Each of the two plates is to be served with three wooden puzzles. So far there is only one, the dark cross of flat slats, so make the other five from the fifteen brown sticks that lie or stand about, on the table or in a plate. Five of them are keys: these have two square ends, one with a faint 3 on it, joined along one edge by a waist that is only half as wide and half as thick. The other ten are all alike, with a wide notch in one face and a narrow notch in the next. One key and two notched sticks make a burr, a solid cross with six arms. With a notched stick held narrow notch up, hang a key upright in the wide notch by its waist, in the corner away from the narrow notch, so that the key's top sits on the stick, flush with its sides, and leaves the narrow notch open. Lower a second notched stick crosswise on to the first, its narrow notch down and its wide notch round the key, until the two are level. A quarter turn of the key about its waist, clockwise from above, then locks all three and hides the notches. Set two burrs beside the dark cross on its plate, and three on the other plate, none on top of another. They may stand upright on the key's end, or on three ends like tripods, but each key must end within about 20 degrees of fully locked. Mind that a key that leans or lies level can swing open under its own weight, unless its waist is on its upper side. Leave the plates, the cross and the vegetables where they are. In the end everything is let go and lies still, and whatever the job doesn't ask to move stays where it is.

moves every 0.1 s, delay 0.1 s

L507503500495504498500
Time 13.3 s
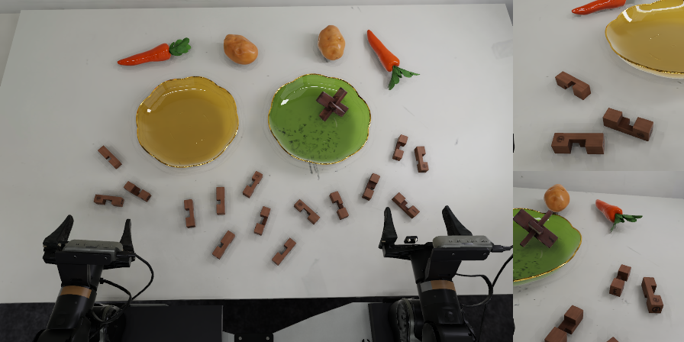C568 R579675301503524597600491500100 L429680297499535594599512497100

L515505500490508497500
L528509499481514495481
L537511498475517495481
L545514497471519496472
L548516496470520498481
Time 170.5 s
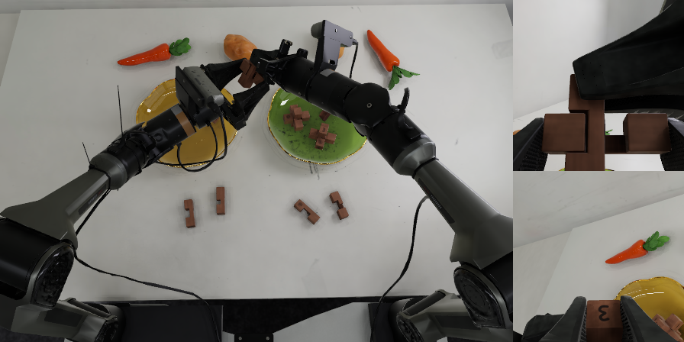C568 R505635358434534567567566533018 L504640352582495557555483419061

R501506503 L501501499
R501505502
R501505502
R501504502
R501504502
R501503502
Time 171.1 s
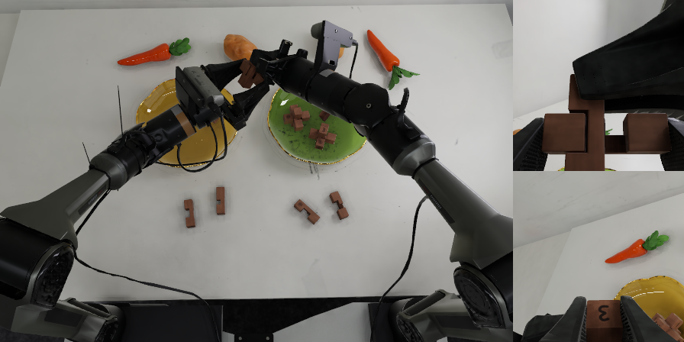C568 R505636358434534567567566533018 L504640352582495557555482419061

R501503502
R501502502
R501502501
R501502501 L501499499
L501499498
L501498498
L501498499
L501498499
L501498499
L501498499
L501498499
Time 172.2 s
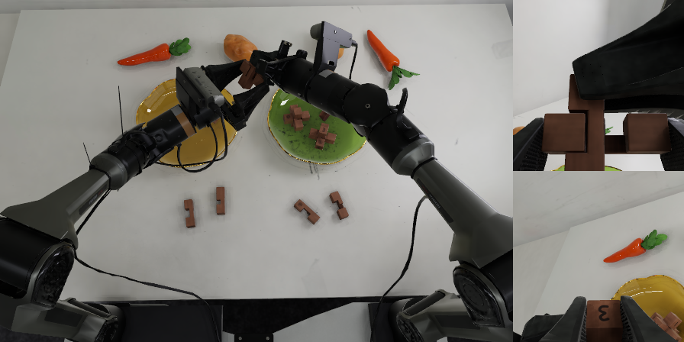C568 R505636358434535567568566532018 L504641352582496557556482419061

L501498499
L501498499
L501498499
L501498499
R500497499 L501498499
R500495497
R500495497500501501526
R499495497501500500526 L500498499
R498495496501499500518 L498498501
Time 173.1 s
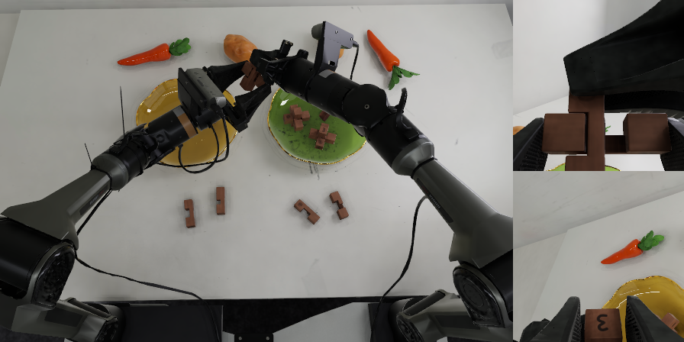C568 R506636359436535568569566531032 L506641351583496556554482418061

R495496493500497500500 L493500506499497500490
R494497492499496500500 L493502507499497500490
R494497492499496501500 L494502506499497500490
R494497492499497501500 L495502505499497500490
R498495489499497501500 L496502504
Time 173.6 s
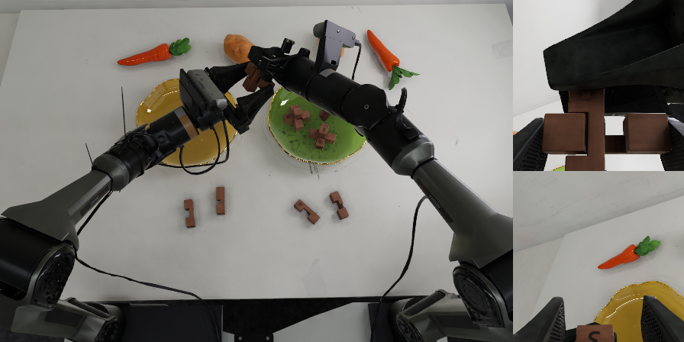C568 R506636360437535569569566530042 L506640350583494555553483417061

R503493487 L497503503
R510490481 L498502502
R517489479
R524490475498500501516
R529491471495501503516
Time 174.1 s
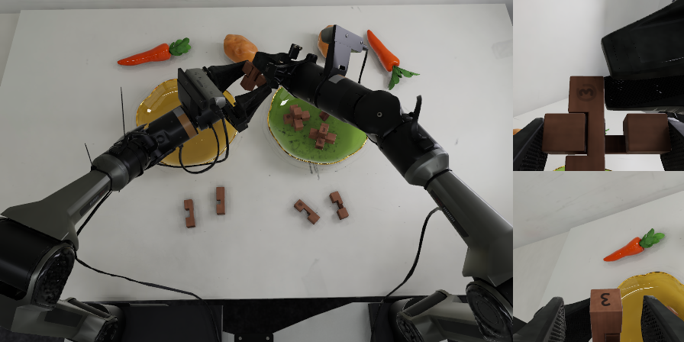C568 R509633354435535567568567531046 L505640351582495556555482418061

R524508482484506510523 L497500497501499501490
R518525494474509517516 L494500494
R512538504467513522524 L488500489502497502490
R509544509464514524517 L483499486503496503490
R504547509462515525508 L477499480504494504490
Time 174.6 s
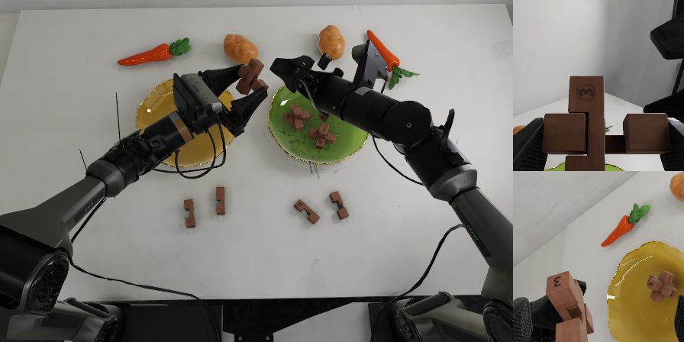C568 R518639350436541565557582504083 L502641349581496558557484419061

R501548508462514525500 L472500476504493505490
R489551501461512523500 L470502473504493505490
R479553495460510521500 L469502472504493505490
R470555486458508518500 L470502472504493504490
R465556479457507516500 L470502471504494504490
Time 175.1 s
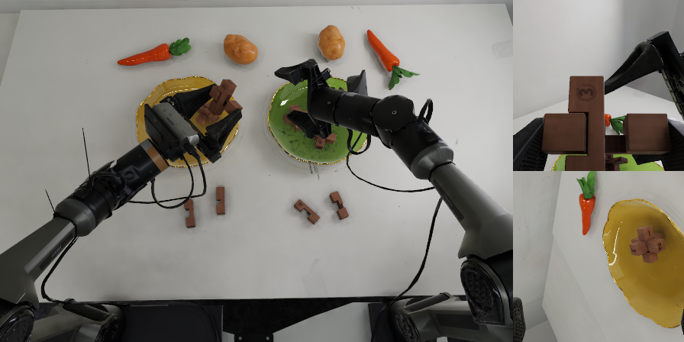C568 R516662352433555551523580444088 L489641336575498566566493425061

R459554467458505514500 L474503475504495503490
R456552459459503511500 L478503478503496503490
R456549450459503508500 L486503482502498503490
R457549444459503505500 L491502486502499503490
R461550439459504502500 L496503492
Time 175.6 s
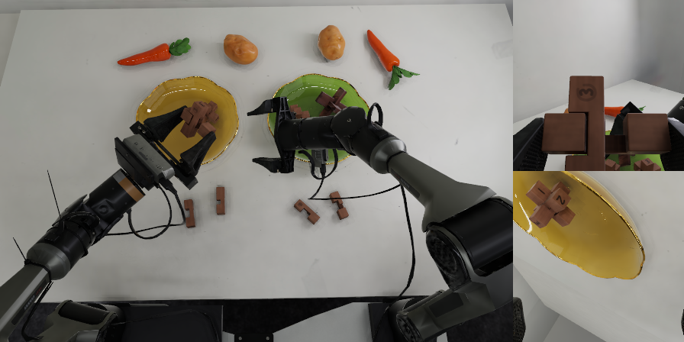C568 R501681338428565524510545411088 L480641328571497571571499429061

R464551437460504500500 L499503496
R470549450469504499500 L501502498
R474545464478503499500 L501502499
R484529480488502499500 L501502499
R493515491493502499500 L501502499
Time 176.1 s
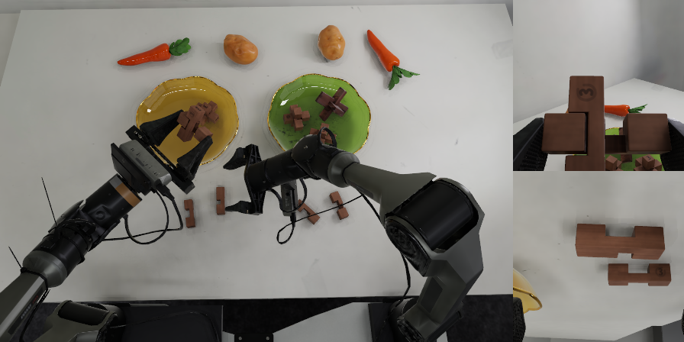C568 R488699318429571498507504400088 L479641327570497571571499430061

R498505497497501500500 L502501499
R499503498
R499503498
R499503498
R499502498
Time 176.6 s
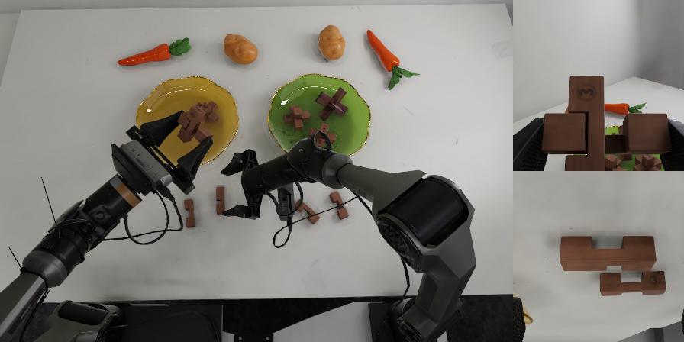C568 R487702317430571497506501400088 L479641327570498571571500430061

R499501498
R499501498
hold
R497507498500500499491
R494514498500500499491
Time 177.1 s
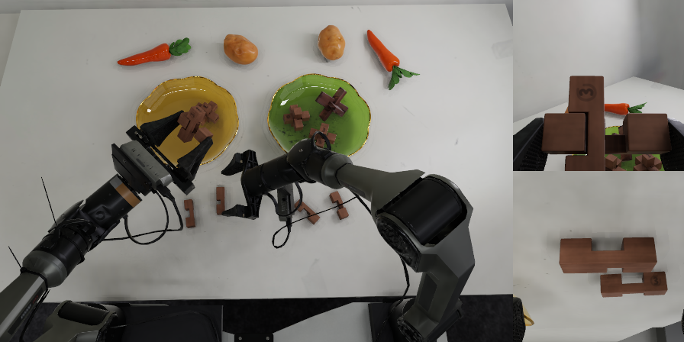C568 R487702317429571497505500400086 L479641327570498571571500430061

R492518500501500499495
R491519501502501498500
R490516504
R490512506503501500500
R491507507503500501500
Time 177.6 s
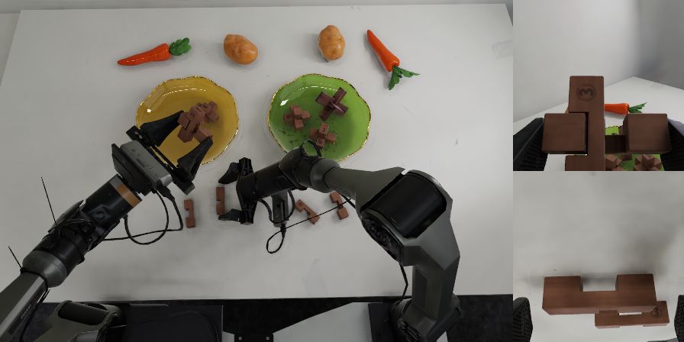C568 R484710316431572496504499400080 L479641327570498571571500430061

R493503507503500501500
R495500506
R496498505
R497497505502500501471
R498497505502500501471
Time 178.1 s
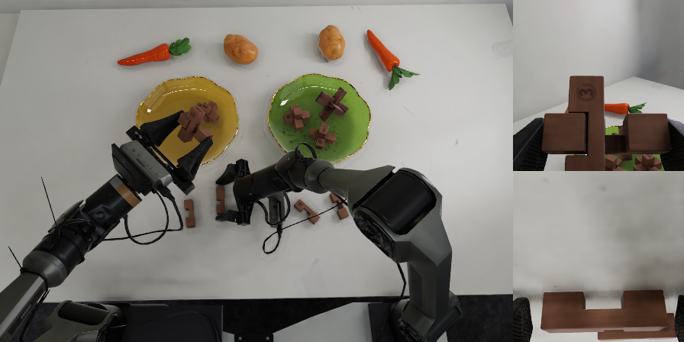C568 R483712316431572497504500400073 L479641327570498571571500430061

R498497505502500501484
R498497504502500500490
R498498503502500500490
R499498503501500500491
hold
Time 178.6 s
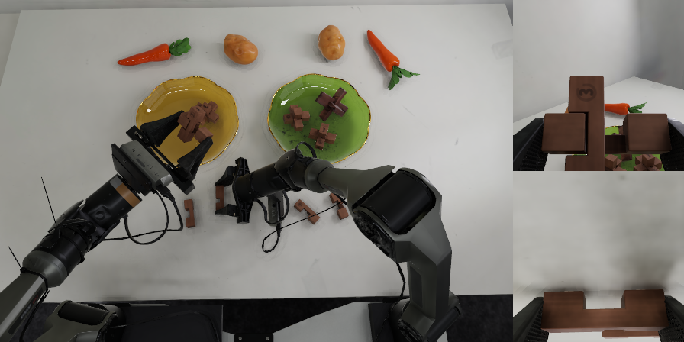C568 R482712317430572498504501400060 L479641327570498571571500430061

hold
R501487498501498500490
R503474497
R506457504512490500490
R507444511522482501490
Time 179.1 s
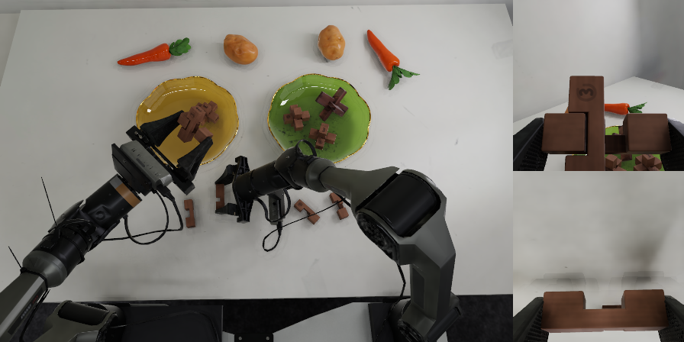C568 R483708317431573498506503400060 L479641327570498571571500430061

R510443517530476500490
R514448521534474499490
R517451522536473498490
R518452521537473497490
R515447519536473497490
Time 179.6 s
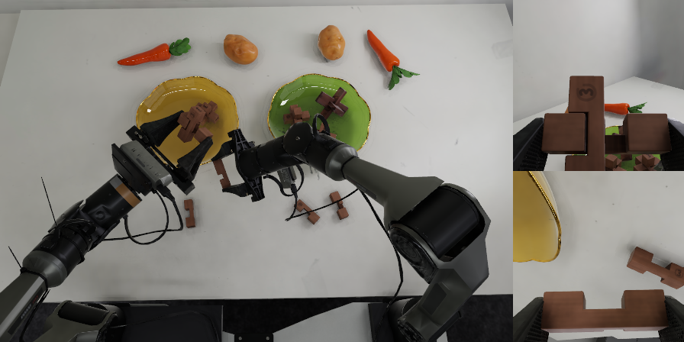C568 R486687325431572505537542417060 L479641327570498571571500430061

R512442517536472497490
R511438514535472497490
R512436512536472497490
R515436509536473495490
R518437507536474494490
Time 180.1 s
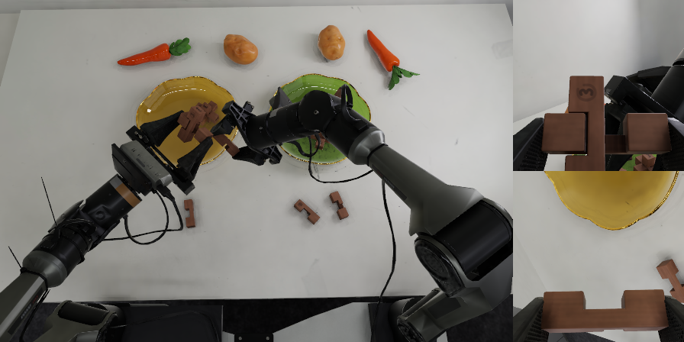C568 R489664332429569513562571467060 L479641327570498571571500430061

R516437505537475492490
R514438503537476491490
R505437500538478490490
R498436497539479490490
R490439493539480490490
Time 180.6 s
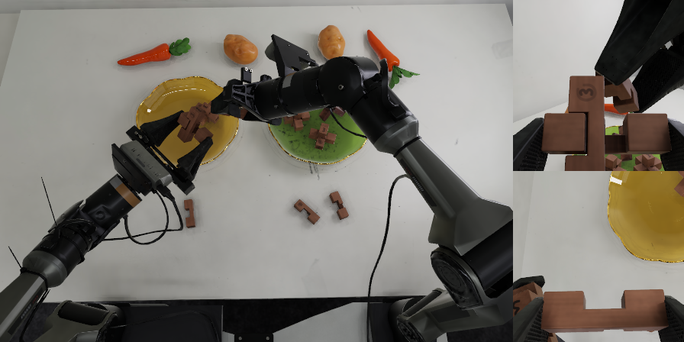C568 R492639335429567522571566526060 L479641327570498571571500430061

R486443489540481490490
R486476488528488493490
R486506490517494496490
R491513496508498499490
R497509501504500500490
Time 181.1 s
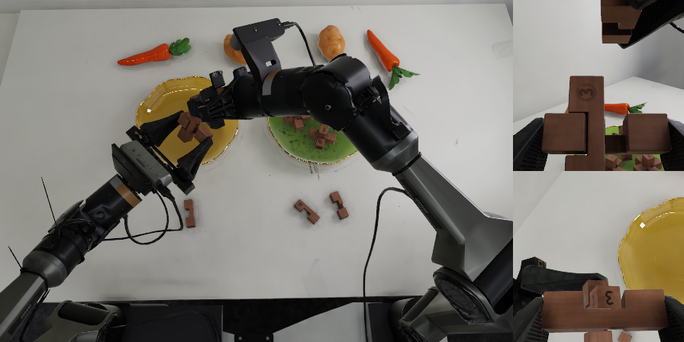C568 R485628330430563533566541562060 L479641327570498571571500430061

R501498502503500501490
R501495501503500501490
R502495501
R502495501
R502496501
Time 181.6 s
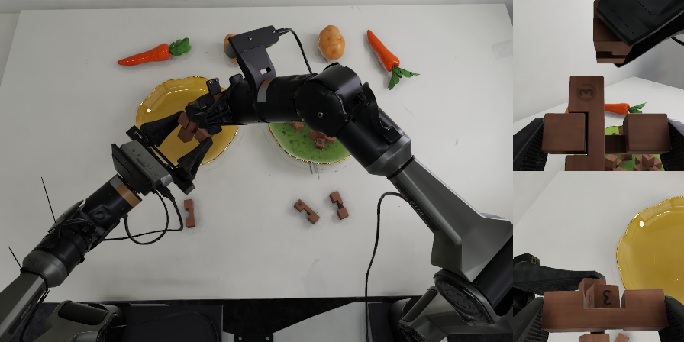C568 R484630330430563533566540563060 L479641327570498571571500430061

R501497501
hold
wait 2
R500504499501501500490
R499509499502501500490
R496511497
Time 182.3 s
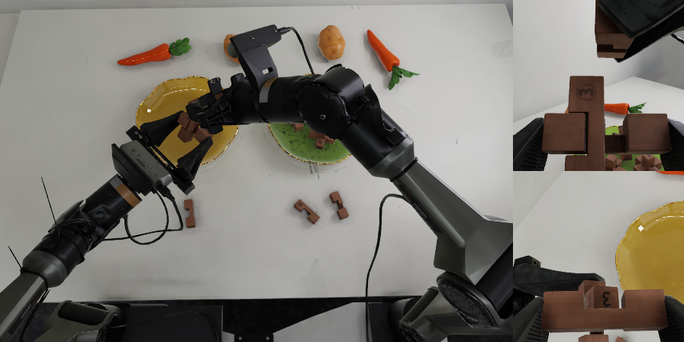C568 R485629331430562535566539564060 L479641327570498571571500430061

R494510496
R493508494
R494507494
R496504496
R497502498
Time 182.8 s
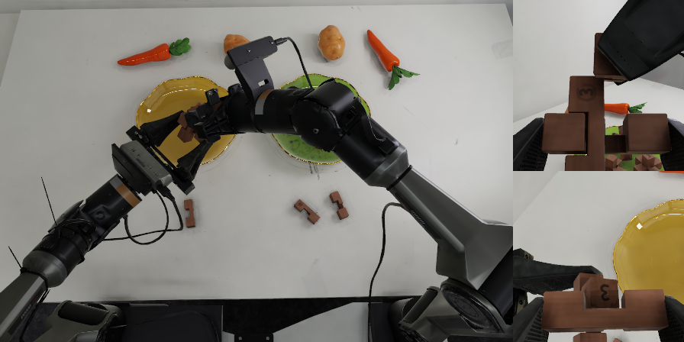C568 R483633329430562536567538564060 L479641327570498571571500430061

R498500498
R499500499
R499501498
R499501498
R499500499
R499500499
hold
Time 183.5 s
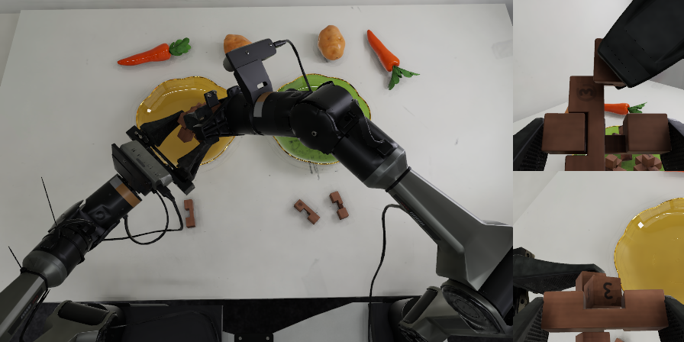C568 R483634329430562536567538564060 L479641327570498571571500430061

hold
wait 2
R501503504498500502490
R502506507497499505490
R501511508494499505490
R501517510492499505490
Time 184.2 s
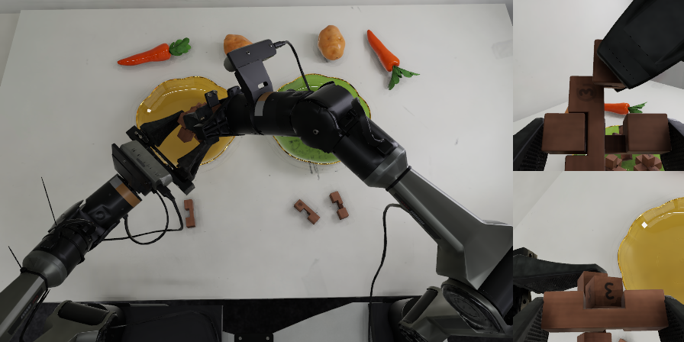C568 R483634330428560534565542563060 L479641327570498571571500430061

R500515508492499504490
R501514507492499504490
R500513505491499506490
R499513504489499508490
R496512504490500509490
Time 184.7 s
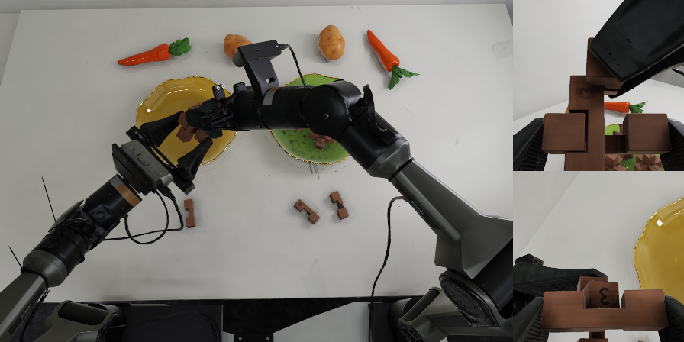C568 R482635331422556529560553560060 L479642327570498571571500430061

R493511505491501510490
R493510502494501509490
R493508499496501508490
R494507498497502508490 L501498499
R496505497498503508490 L501498498
